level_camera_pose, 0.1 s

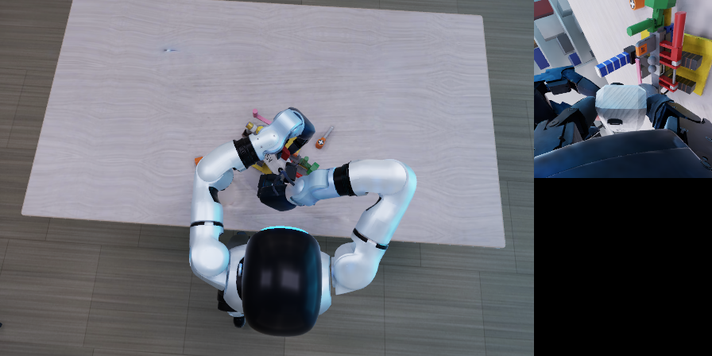R 45 807 205, 13 49 86, -43 81 -40, 44, tips -20 62 129, -18 115 127, -51 51 54. L 45 784 250, -43 79 -44, 69 60 41, 36, tips 4 60 127, 5 105 133, 43 43 56. Camera 996, 0 97 23, 100 0 0
R511702301513549586457581460044t500500500i500500500m500500500 L511696313457579456569560541036t500500500i500500500m500500500

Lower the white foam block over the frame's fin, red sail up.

R511702301513550586457581460000 L511696313457579456569560541030
